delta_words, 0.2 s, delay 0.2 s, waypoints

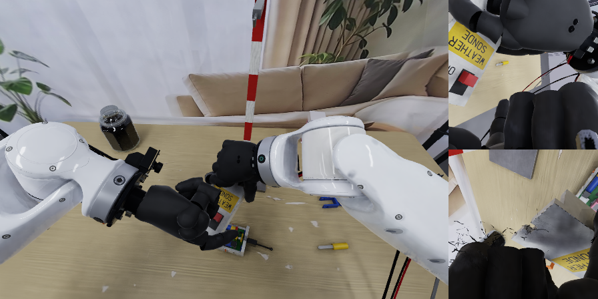R 22 390 269, -2 100 5, 82 4 -57, 70, tips -15 -97 213, 2 -189 207, -4 -128 129, 4 -129 100, 23 -132 101. L -26 341 184, 37 68 63, 85 3 -53, 88, tips -58 98 197, -41 218 196, -21 139 96, -6 135 87, 10 128 81. Camera 621, -1 74 68, 100 1 0

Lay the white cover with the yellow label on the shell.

R right 2 down 19 away 10 tipnear 1 cw 10 tipleft 2 close 44t500500500i500500500 L left 20 down 17 away 6 tipnear 9 ccw 12 tipright 6 close 18t515514504i516484501
